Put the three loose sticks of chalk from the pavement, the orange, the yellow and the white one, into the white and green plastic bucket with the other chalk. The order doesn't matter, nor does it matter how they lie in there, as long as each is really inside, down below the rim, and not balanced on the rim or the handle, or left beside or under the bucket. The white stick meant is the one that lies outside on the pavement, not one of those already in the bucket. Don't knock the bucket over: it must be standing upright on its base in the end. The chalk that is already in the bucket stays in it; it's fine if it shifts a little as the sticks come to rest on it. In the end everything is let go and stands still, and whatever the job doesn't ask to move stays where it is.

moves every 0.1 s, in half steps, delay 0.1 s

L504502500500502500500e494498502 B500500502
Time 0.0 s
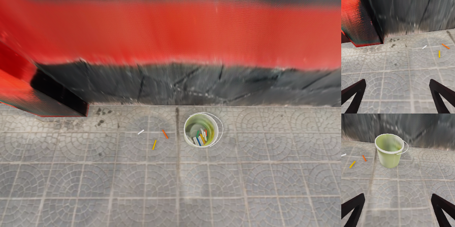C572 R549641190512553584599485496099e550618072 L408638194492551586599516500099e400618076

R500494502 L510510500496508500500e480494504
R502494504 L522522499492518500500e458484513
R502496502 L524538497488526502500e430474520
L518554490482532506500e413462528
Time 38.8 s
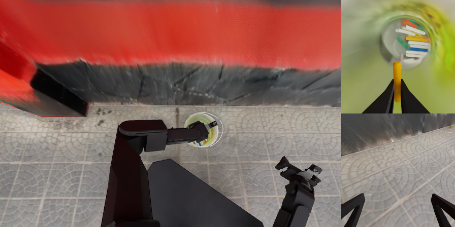C572 R656675245555553565581485444099e594652144 L541701286508599512543508410008e467620273

L488572503492496510493
L484572498492496510493
L481574489489498512493
L482572490489498512493
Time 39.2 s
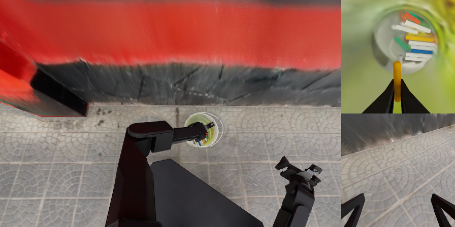C572 R656675245555553565581485444099e594652144 L540713286504600506543504410008e473624272

L484568498490498511493
L486564497492498510493
L487562494492498510493
L493544493494498506493
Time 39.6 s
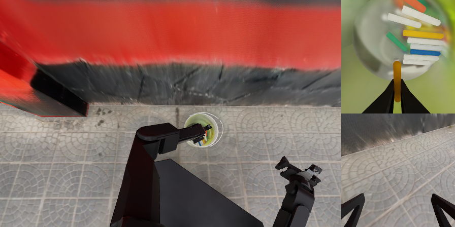C572 R656675245555553565581485444099e594652144 L539726284498600498543499410008e482627269

L498528497495500503493
L497512499498500501536
L496506505501498502536
L498502501500500500528
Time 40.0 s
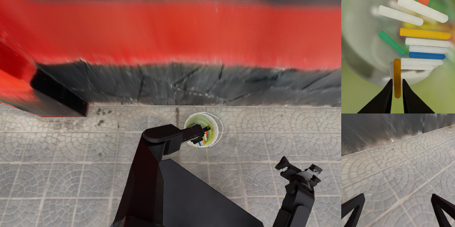C572 R656675245555553565581485444099e594652144 L539730283497600496543498410025e485629268

L498502501500500500508
hold
hold
hold
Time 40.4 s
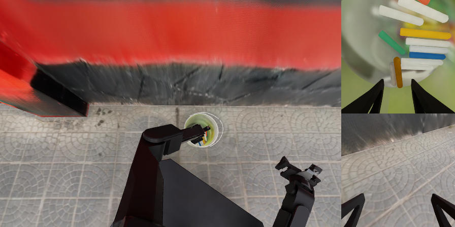C572 R656675245555553565581485444099e594652144 L539730283497600496543498410042e485629268

hold
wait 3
L499484506503500498500
L498468508504500495500
L506444501508504490500
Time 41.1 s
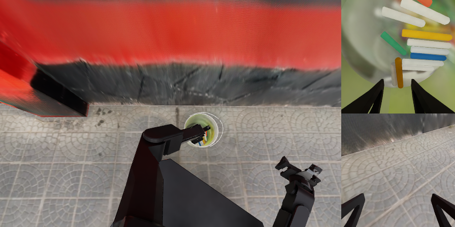C572 R656675245555553565581485444099e594652144 L542728282499600496543497410042e483628269

L489432509512502492500
L487424516513502491500
L499418517514502488500
L508412512514506488500
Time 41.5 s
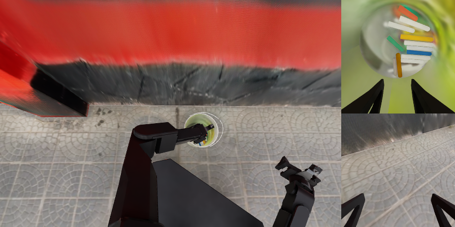C572 R656675245555553565581485444099e594652144 L542716284503600504543502410042e476625271

L507408510515510490500
L498390504518526491500
L493372500522540490500
L462366504530550495500
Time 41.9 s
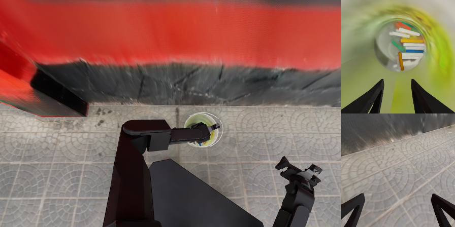C572 R656675245555553565581485444099e594652144 L544698285510599513533509406042e467618275

L433376501535556499500
L385424506528558513500
L352464516524558525500
L335510529513554534500
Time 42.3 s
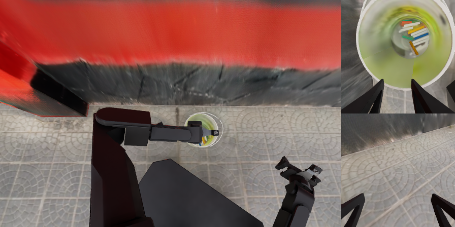C572 R656675244555553565581485444099e594652144 L530678286516595527492529405042e452602279

L334532532503550541500
L363562535493552536500
L379586531481550534500
L402608529475548528500
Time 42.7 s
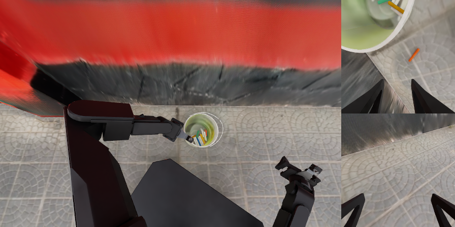C572 R656675245555553565581485444099e594652144 L502689289504598517442517420042e444591280

L426620522465546520500
L458636509478542514500
L476644504494540509500
L483626489496524505500
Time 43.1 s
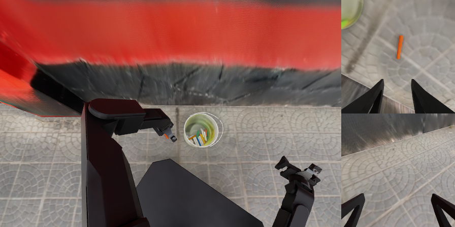C572 R656675245554553565582485444099e594652144 L494712293502600503418503443042e455598282

L480612484497510507500
L492570495
L499540503501500502500
L502518499
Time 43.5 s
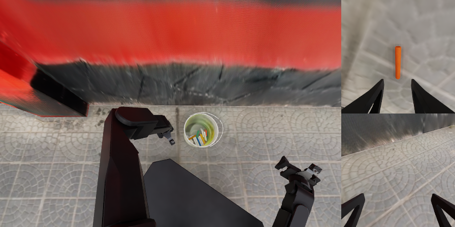C572 R656675245554553565581485444099e594652144 L494727292501600501416501446042e465608281

L492512495
L492510491
L492508488
L494508487
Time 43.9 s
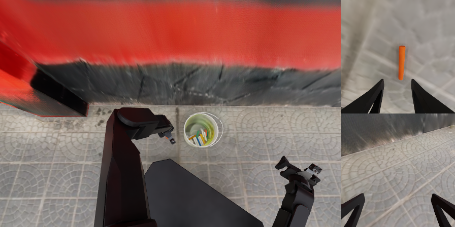C572 R656675245554553565581485444099e594652144 L494728292501600501416501446042e466609281

L494508487
L496506491
L499504496
hold
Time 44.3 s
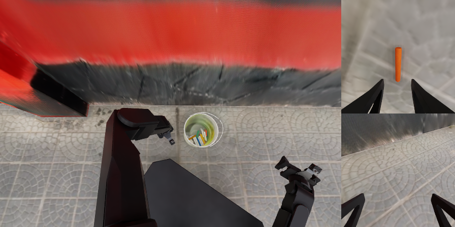C572 R656675245554553565581485444099e594652144 L493728291500600501416500446042e466609280

hold
hold
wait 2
L499508498
L499514498
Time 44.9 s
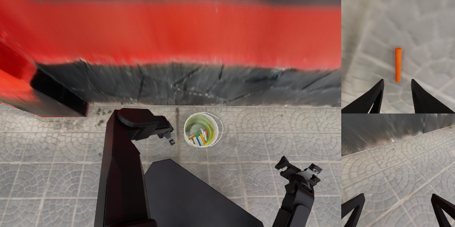C572 R656675245554553565581485444099e594652144 L493729291500600501415501447042e466610280

L498524497501502502500
L497530499
L497530499
L494526502
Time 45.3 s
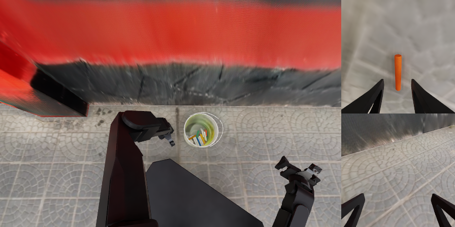C572 R656675245554553565581485444099e594652144 L494734289501600501415501448042e469613279

L493518504
L493514507
L496510505
L499510503
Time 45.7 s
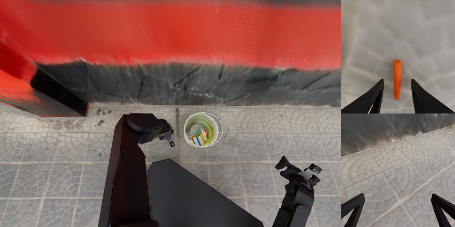C572 R656675245554553565581485444099e594652144 L494736289500600501415501448042e471616278

L498506501500500500460
L497504502500500500460
L500500500500500500472
L500500500500500500492
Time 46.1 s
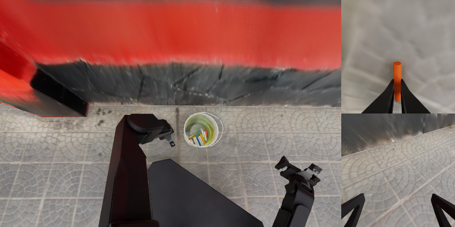C572 R656675245554553565582485444099e594652144 L494737289500600501415501448009e472616277

L502500499499500498492
L499500503500500500492
L506480501499500498492
L514460500499500496493
L521416499498498494493
L507380514501494494493
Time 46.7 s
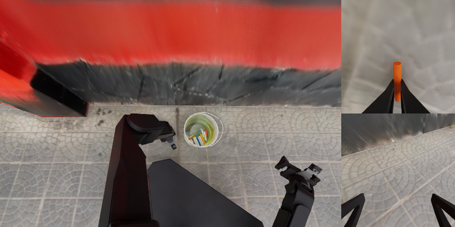C572 R656675245554553565582485444099e594652144 L498733283500600498413499450008e467612279

L501348531505472492493
L506338520503452493493
L515350505511448491493
L518362498520444487492
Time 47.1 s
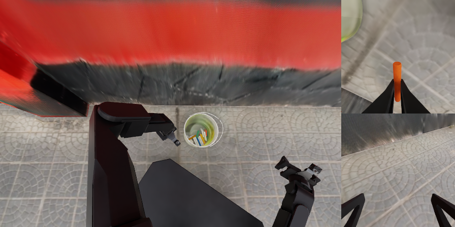C572 R656675245554553565581485444099e594652144 L498705287501600504432503427008e451598281

L526378492525442484492
L529392486526442481492
L565408482519444474492
L591418481514444467492
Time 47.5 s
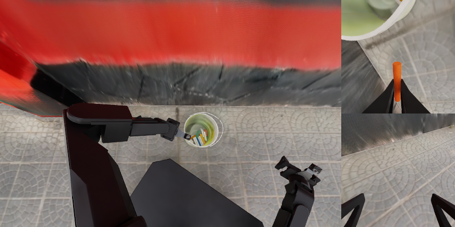C572 R656675245554553565581485444099e594652144 L505686288506597524466524409008e440593278

L611446487506442465492
L630472480492444462492
L636496478486454468492
L618506487485462477492
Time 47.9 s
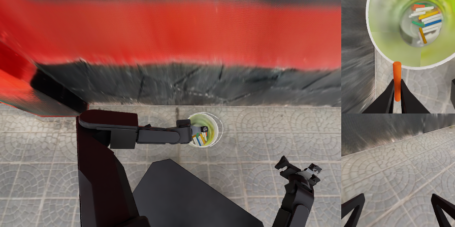C572 R655675245554553565582485444099e594652144 L528676286516593532518529406008e446603276

L574508500490474488492
L542504506494486494492
L513500508497494499492
L502500511
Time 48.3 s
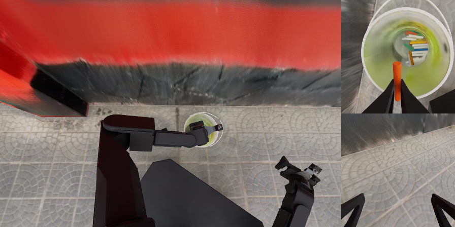C572 R656675245554553565582485444099e594652144 L539677285519594529529523407008e456611276

L501496509
L500498507
L500498507
L500498507
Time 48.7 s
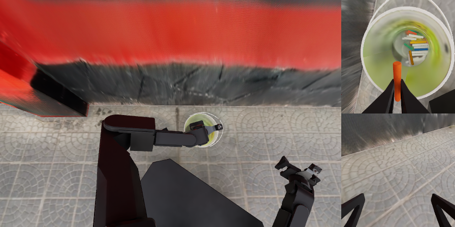C572 R656675245554553565582485444099e594652144 L539678285518594529529522407008e456612276

L501498504
hold
hold
L499512503498500501492
L496524505498500504493
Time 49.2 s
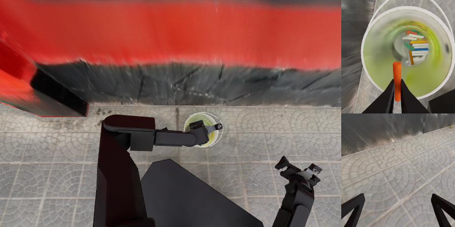C572 R656675245554553565582485444099e594652144 L539678285518594528530522407008e456612276

L496546505495498508493
L498562501491500508493
L505568504489500509493
L500566512490498511493
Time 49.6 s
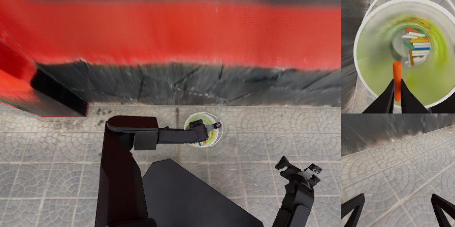C572 R656675245554553565582485444099e594652144 L540685287515596524530519406008e459614276

L500570507491498508493
L499570506493498507493
L496572505494500509493
L499570506495500508493
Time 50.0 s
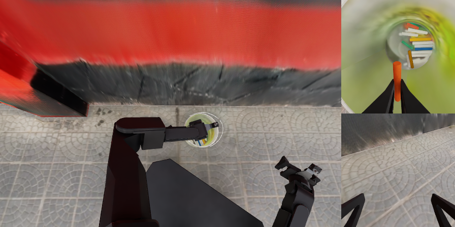C572 R656675245554553565582485444099e594652144 L540697289511598519530515406008e465617275

L497568507493498507493
L496568505493498507493
L490570499492500510493
L485572491489500512493
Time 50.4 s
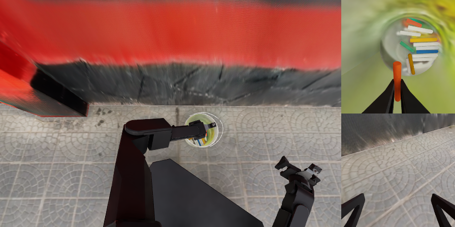C572 R656675245554553565582485444099e594652144 L541709290508599514529511405008e471621274

L485570491489498512493
L484568494490498511493
L490562495489498509493
L493554497491498508493
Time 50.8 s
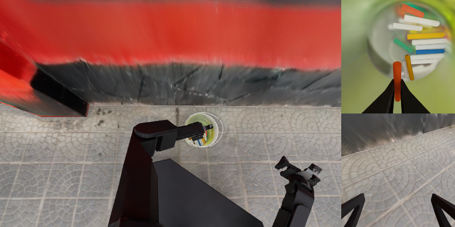C572 R656675245554553565582485444099e594652144 L539723288501600504529504404008e480625272

L497540495494500506493
L500526493495500503493
L501512497498500501536
L500506500501500502536
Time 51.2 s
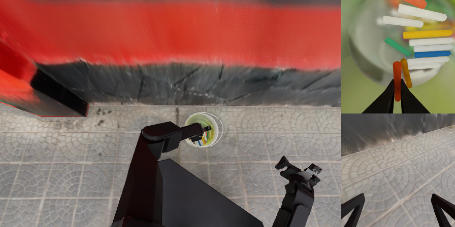C572 R656675245554553565582485444099e594652144 L539729287499600500530501405014e485627270

L502502499500502500529
L503502498500502500509
hold
L503500498
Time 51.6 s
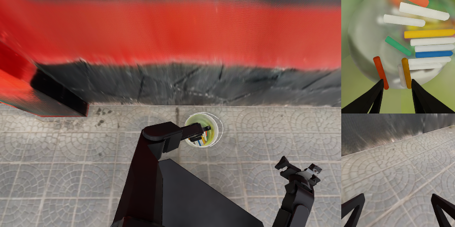C572 R656675245554553565582485444099e594652144 L539729287499600500530501405043e485627270

hold
hold
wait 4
L501486504503500498500
L500470507504500495500
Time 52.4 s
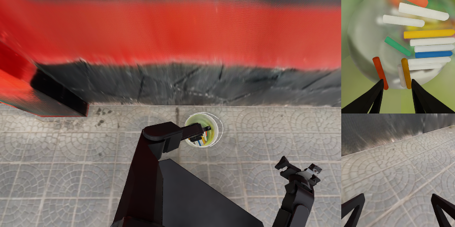C572 R656675245554553565582485444099e594652144 L539729287499600501530501405043e485626270

L503446505508502490500
L489432517513500491500
L483426521516502492500
L493422519515502490500
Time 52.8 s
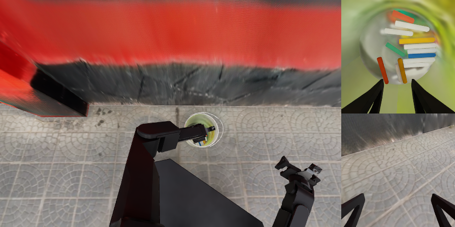C572 R656675245554553565581485444099e594652144 L543719286505600507529505404043e479624272

L504416514513502487500
L504410517514502488500
L495388518515502490500
L493370512514502488500
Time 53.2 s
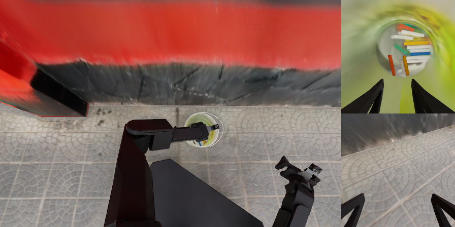C572 R656675245554553565581485444099e594652144 L544701288511598516529512405043e468618275

L465368501518502488500
L438378493523502487500
L388422485516500499500
L356462484510498508500
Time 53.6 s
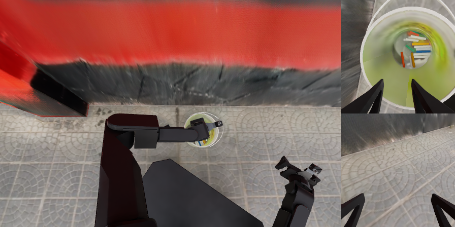C572 R656675245554553565581485444099e594652144 L536677288519594529530522407043e453609276

L338498482505498516500
L336506483505498518500
L364502489505498516500
L385500492503498515500
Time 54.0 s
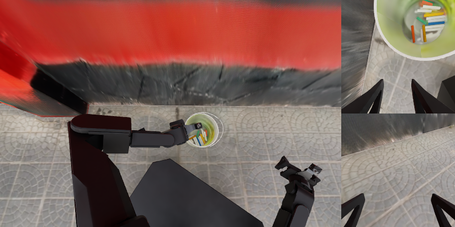C572 R656675245554553565581485444099e594652144 L512677286510594532530528409043e437600273

L427498498503498508500
L452498500
L475502498
L480500499
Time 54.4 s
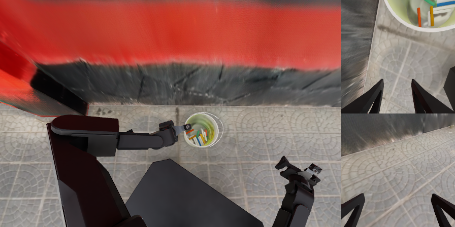C572 R656675245554553565581485444099e594652144 L501677286507594533530530409043e430594270

L481500500
L481500500
L481500500
L481500500
L484500501
L491500501
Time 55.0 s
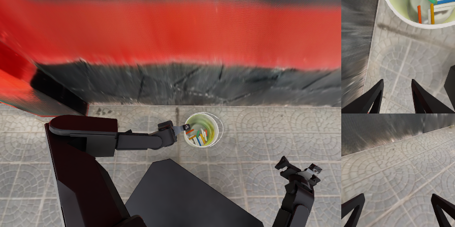C572 R656675245554553565581485444099e594652144 L499677286506594533530530410043e429594270

hold
hold
hold
hold
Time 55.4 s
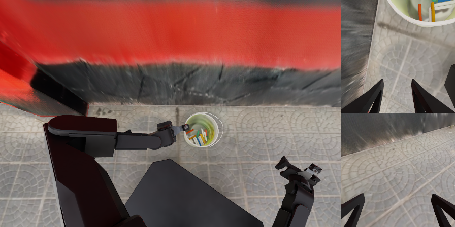C572 R656675245554553565581485444099e594652144 L499677285506594533530530409043e429593270

hold
hold
hold
hold
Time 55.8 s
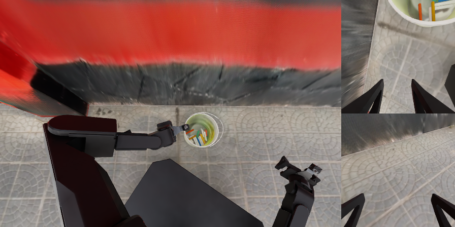C572 R656675245554553565581485444099e594652144 L499677285506594533530530410043e429593270

hold
hold
hold
hold
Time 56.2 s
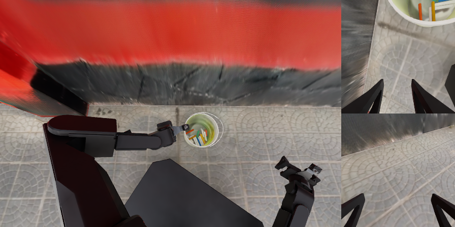C572 R656675245554553565581485444099e594652144 L499677286506594533530530410043e429593270

done
